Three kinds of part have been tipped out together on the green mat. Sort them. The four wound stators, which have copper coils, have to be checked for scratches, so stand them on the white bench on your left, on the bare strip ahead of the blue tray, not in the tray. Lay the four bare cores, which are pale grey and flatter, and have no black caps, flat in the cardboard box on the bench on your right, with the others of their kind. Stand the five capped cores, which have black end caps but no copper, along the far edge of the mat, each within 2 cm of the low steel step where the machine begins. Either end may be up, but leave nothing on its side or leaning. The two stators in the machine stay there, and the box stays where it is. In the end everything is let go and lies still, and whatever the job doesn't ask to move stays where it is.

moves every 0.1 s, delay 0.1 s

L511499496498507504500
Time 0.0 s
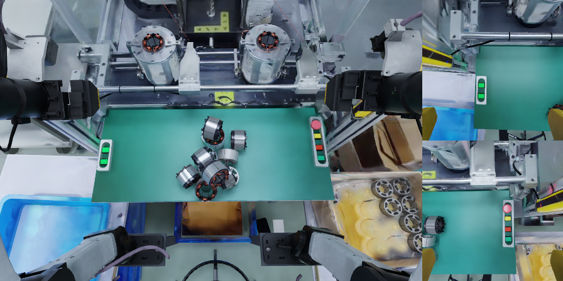C571 R569607309501588548600501496094 L430607306500588548600498504094

L521499493497514508500
L529498490497520512500
L529495489498522514500
L527494487500522516500
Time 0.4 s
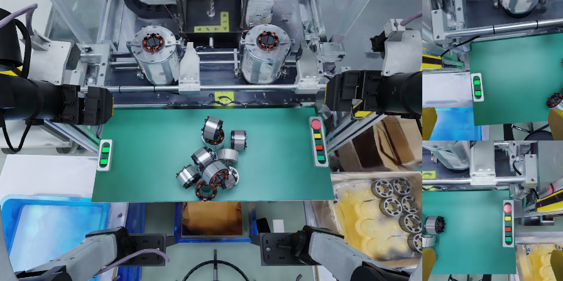C571 R569607309501588548600501496094 L439609304502591542599504486094

L525492487502522516500
L524492486503522517500
L523496485503521517500
L523499486503521517500
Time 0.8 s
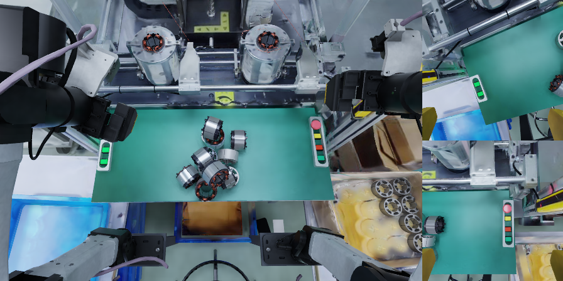C571 R569607309501588548600501496094 L450607301500590543591518462094

L521501486503520517500
L521501486504520517500
L521501485504520517500
L520501484505520517500
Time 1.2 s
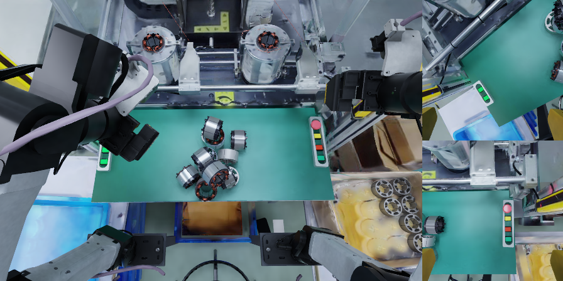C571 R569607309501588548600501496094 L460609297498589545575531442094

L519501484506520517500
L518503483507520516500
L518503482507520516500
L518505482508520516500
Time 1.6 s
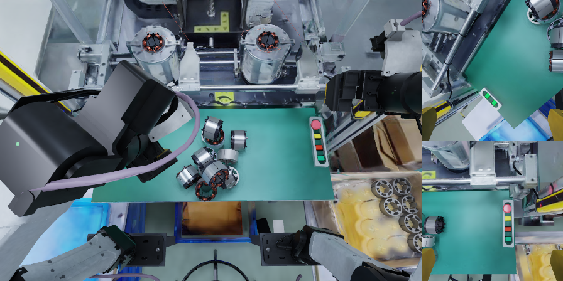C571 R569607309501588548600501496094 L469610291497587549556542428094

L519507482508520515500
L518510482509519515500
L519510483510519513500
L519512483511519512500
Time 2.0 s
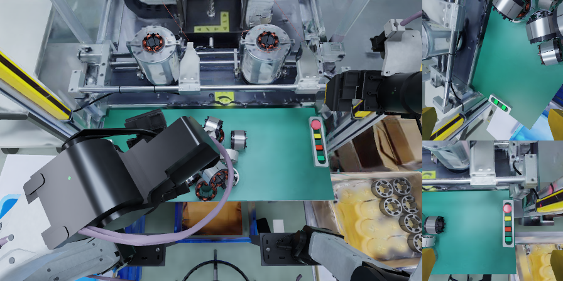C571 R569607309501588548600501496094 L478615284497584553529552420094

L519513483511520511500
L519515483512520511500
L519515483512520510500
L519517484513520509500
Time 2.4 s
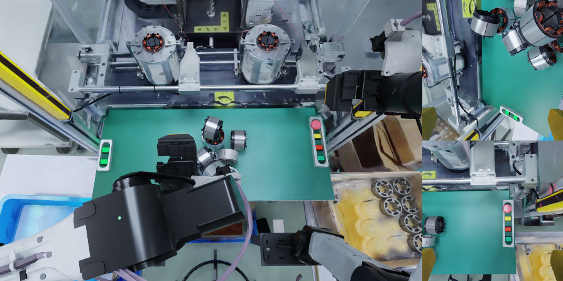C571 R569607309501588548600501496094 L486622277501580560503560420094

L519517485513520509500
L511510492511514506500
L509508494510513506500
L510509494510512505500
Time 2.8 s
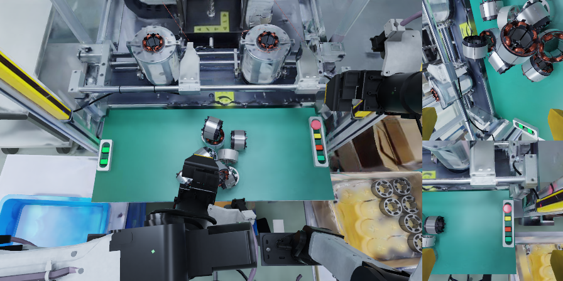C571 R569607309501588548600501496094 L494629271509574566482567428094

L510510492510513505500
L506506496508509504500
L503505501507506503500
L503505505506504502500
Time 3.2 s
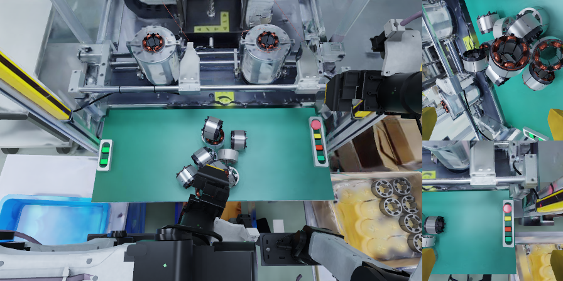C571 R569607309501588548600501496094 L497633268513571569473570434094

L502506505505504502500
L501505505504504502500
L500504506504503502500
L499504506504503502500
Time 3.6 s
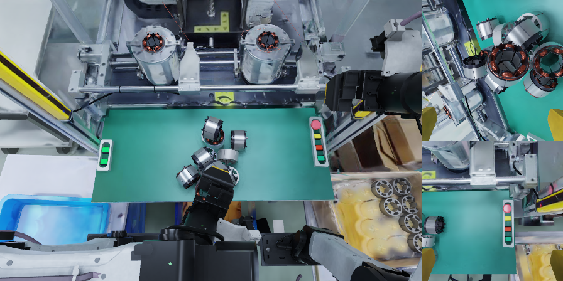C571 R569607309501588548600501496094 L499636269516570570469571436094

L499504506504502501500
L497502507504501501500
L497498506503500501500
L496496506503500501500
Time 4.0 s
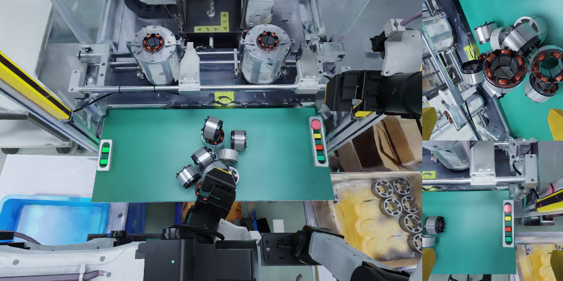C571 R569607309501588548600501496094 L500639269516569570467571438094

L497495505
L497495504
L497495504
L497496504
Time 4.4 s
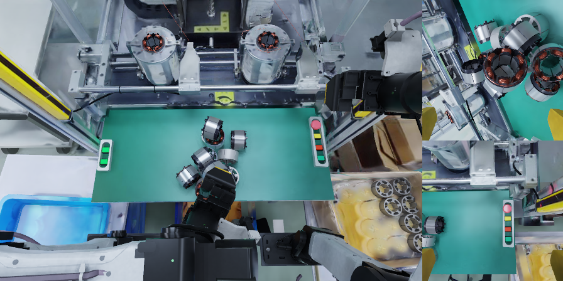C571 R569607309501588548600501496094 L499638270516569571466571438094

L498497503
L499499502
hold
hold
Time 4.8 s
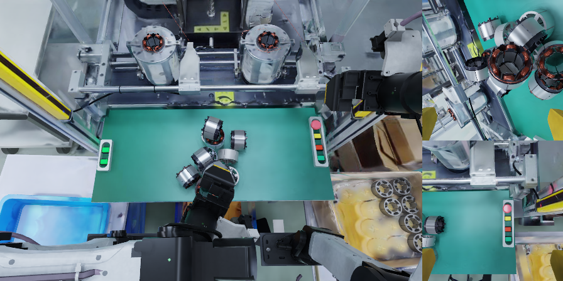C571 R569607309501588548600501496094 L499637271516568572466572439094

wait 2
L503506502501496502500
L505512505502493504500
L507518507503490506500
L508517508504488506500
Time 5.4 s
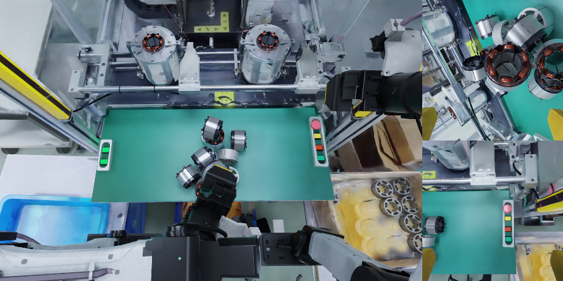C571 R569607309501588548600501496094 L499640271511567573465571440094

L508519513504488504500
L510519516504489502500
L509511513503492499500
L506511512502495499500
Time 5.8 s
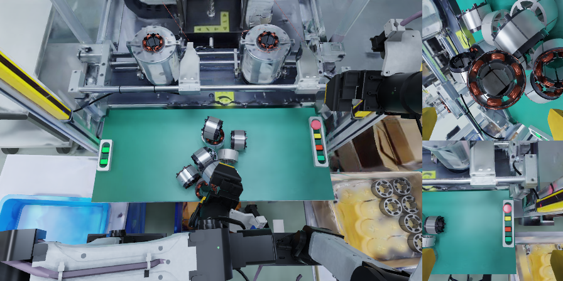C571 R569607309501588548600501496094 L500648275497565576465570438094

L505511512501497498500
L501515513
L498515509500500504500
L498514506500501505500
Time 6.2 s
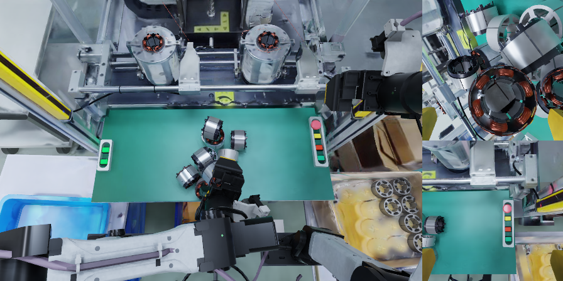C571 R569607309501588548600501496094 L502651279498564577472573438094

L499512505500501504500
L499512505500501504500
L499512505500501504500
L499512505500501504500
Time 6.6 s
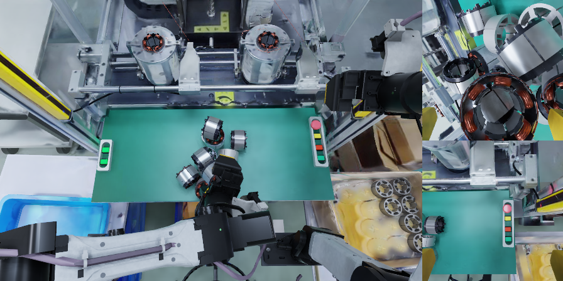C571 R569607309501588548600501496094 L502654282498564577471574439094

L498512505499501504500
L498510504499501504500
L499508501499501504500
L500506499499501503500
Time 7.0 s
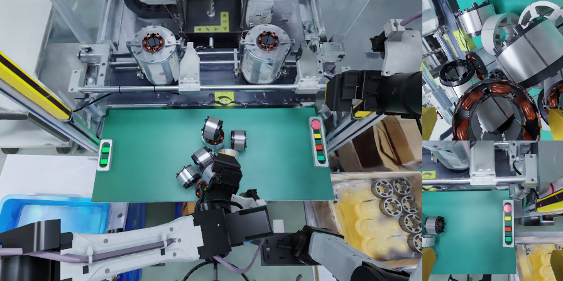C571 R569607309501588548600501496094 L502656283497563577470573439094

L500506499499500503500
L500506499
L500506499
L501503499
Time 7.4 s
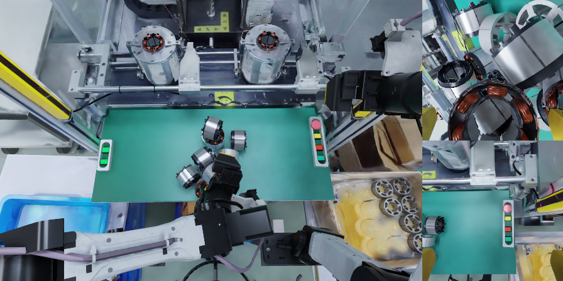C571 R569607309501588548600501496094 L501657283496563577469573439094

hold
hold
hold
L502499500
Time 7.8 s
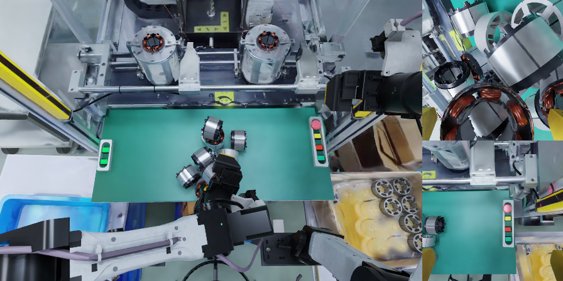C571 R569607309501588548600501496094 L501657283495564577468572438094

L502499500
L502499500
L502499500
L502499500
L502499500
L502499500
L502499500
L502499500
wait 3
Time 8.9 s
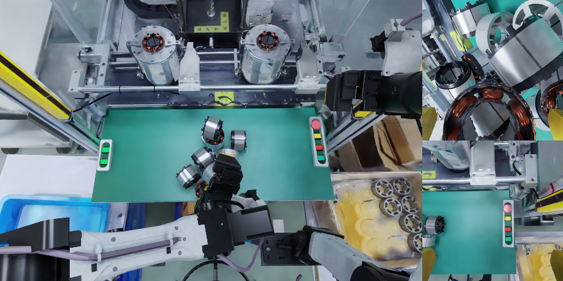C571 R569607309501588548600501496094 L501657283495564577468572438094

hold
L500500499500500500460
L500500499500500500460
L500500500500500500460
L500500500500500500460
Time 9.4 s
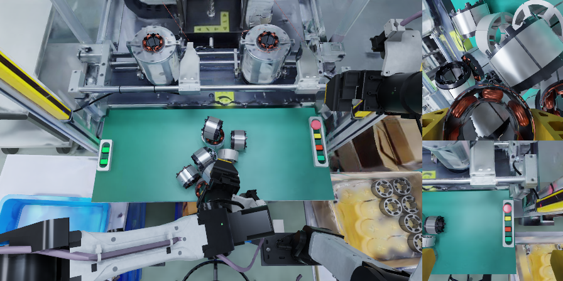C571 R569607309501588548600501496094 L501657283495564577468572438060

L500500500500500500460
L500500500500500500460
R493505498497503501500 L503487501500500497490
R486510496494505502500 L507473501501500495490
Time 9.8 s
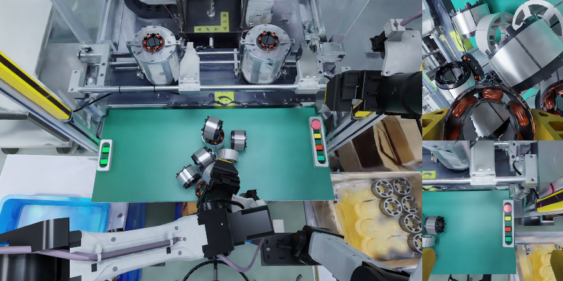C571 R569607309501588548600501496094 L501657283495564577468572438060

R481514494492507503500 L506459500501499494490
R481517494491509504500 L504447502503498493490
R482517494491511504500 L495449497500491489490
R482517495491512504500 L487457491497486486490
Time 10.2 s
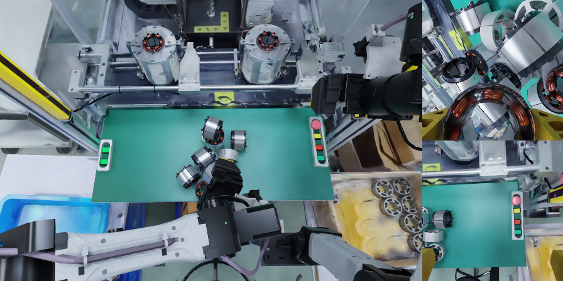C571 R562611307500591542600503493094 L502650282493568573467567434060

R482517495491512505500 L478470489495481483490
R482517495491512505500 L475479488493478481490
R482517494492512504500 L469485491493478481490
R482517494492511504500 L465489494494478482490
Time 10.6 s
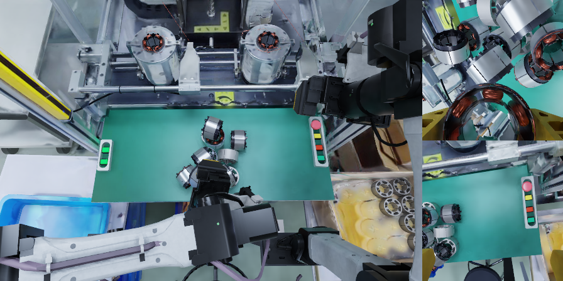C571 R555615305499594534598507484094 L494644277487576563484561423060

R482517494492511504500 L459494501495479484490
R483516495492511504500 L454501503495481489490
R482516494492511504500 L452507505495483492490
R482516494492511504500 L453509506496485493490
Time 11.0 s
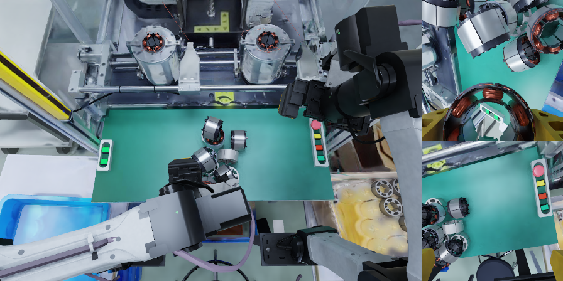C571 R549619304497596527596509475094 L482643276486584553512555417060

R482516494492511505500 L453510507497486493490
R483516494492510505500 L456510509497489493490
R482515494493510505500 L458511509498491494490
R480515494493509505500 L458512508498493495490
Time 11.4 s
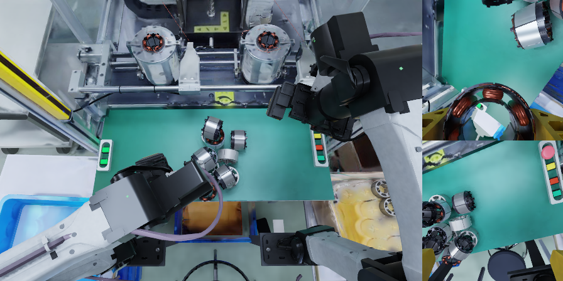C571 R543624302496598520593511465094 L465647279485588545537547420060

R480514494493509505500 L458514507497494496490
R479514495493509506500 L459514507497495496490
R479514496494509506500 L461515506497497496490
R479514496494509506500 L463516505497498495490
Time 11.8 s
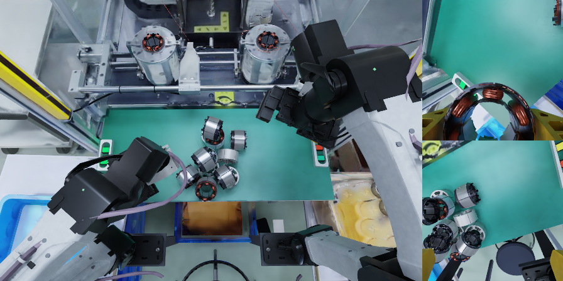C571 R538628300494599515590512458094 L450651283485590540553542426060

R479514495494508506500 L464517504498499495490
R479513495494508506500 L466518504498500494490
R479513495494508506500 L468518504498501494490
R480513495493508506500 L470517504499501493490
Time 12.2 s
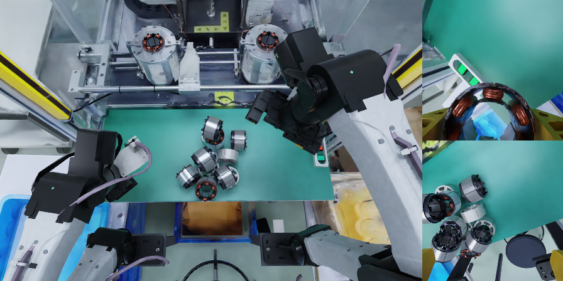C571 R532631299490599511586514451094 L436656285486592537565537434060

R480513495493508505500 L471519505499502493490
R480512496494508505500 L472520505500502492490
R480512496494508505500 L472520505501502492490
R480511495494508505500 L473519505502501492490
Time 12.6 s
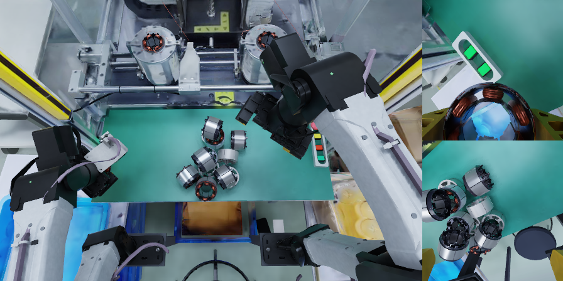C571 R528634298488599507582514445094 L424661286488593534573532439060

R480511495493507505500 L473519506502501492490
R480511495493507505500 L474519507503500492490
R481510495493507505500 L473519507504500492490
R481510495493507504500 L473516508505499492490
